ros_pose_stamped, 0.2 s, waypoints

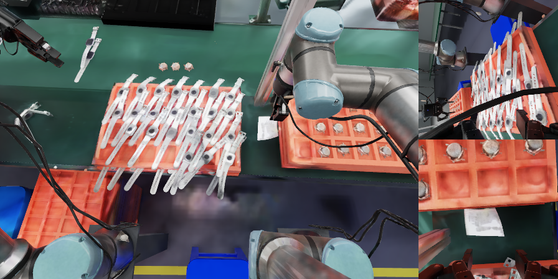R 425 -203 167, 2 0 -100, -99 11 -2, 60. L 535 456 258, -37 -78 -50, 22 45 -87, 53. Camera 72 -6 755, 39 1 -92, 2 -100 0
right_pose: {position: {x: 0.4247, y: -0.2031, z: 0.1669}, orientation: {x: -0.668, y: 0.744, z: -0.007, w: 0.008}}
right_gripper: {position: 0.0599}
left_pose: {position: {x: 0.5351, y: 0.4565, z: 0.2577}, orientation: {x: -0.191, y: -0.845, z: 0.488, w: 0.109}}
left_gripper: {position: 0.0529}

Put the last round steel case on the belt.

right_pose: {position: {x: 0.4759, y: -0.2889, z: 0.1359}, orientation: {x: -0.690, y: 0.724, z: -0.014, w: 0.013}}
right_gripper: {position: 0.0601}
left_pose: {position: {x: 0.5350, y: 0.4565, z: 0.2577}, orientation: {x: -0.191, y: -0.845, z: 0.488, w: 0.109}}
left_gripper: {position: 0.0523}
